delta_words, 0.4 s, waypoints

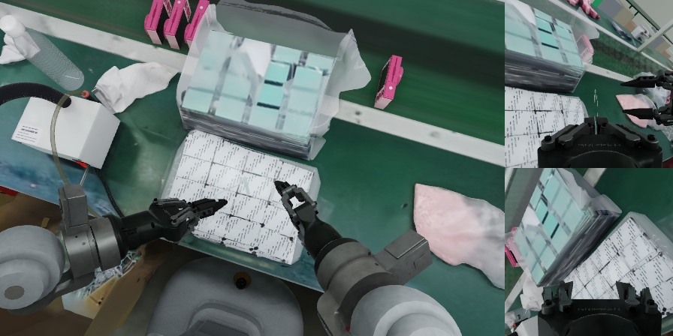R 53 561 74, -30 78 56, 39 63 -67, 62. L -57 568 66, 81 48 34, 59 -64 -49, 4. Camera 755, -1 98 22, 100 1 0

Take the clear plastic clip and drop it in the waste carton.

R right 73 down 3 near 9 tipnear 4 ccw 8 tipright 16 open 1 L left 109 down 27 near 32 tipaway 2 cw 10 tipleft 14 close 4
